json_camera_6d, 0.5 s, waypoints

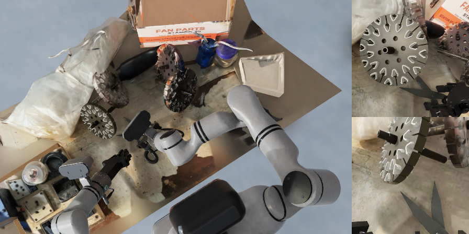R -95 57 1473, -29 -5 96, 59 -79 13, 63. L -161 113 1390, 35 -49 80, 86 -19 -48, 11. Camera 1477, 0 -18 -98
{"right": {"position": [-0.095, 0.057, 1.473], "rotation": [-0.753, -0.605, -0.259, 0.593, -0.794, 0.132], "gripper": 0.063}, "left": {"position": [-0.161, 0.113, 1.390], "rotation": [-0.383, -0.854, -0.353, 0.857, -0.185, -0.481], "gripper": 0.011}}

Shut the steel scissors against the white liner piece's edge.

{"right": {"position": [-0.095, 0.058, 1.474], "rotation": [-0.753, -0.606, -0.257, 0.594, -0.794, 0.134], "gripper": 0.064}, "left": {"position": [-0.156, 0.079, 1.414], "rotation": [-0.686, -0.671, -0.282, 0.691, -0.478, -0.543], "gripper": 0.000}}
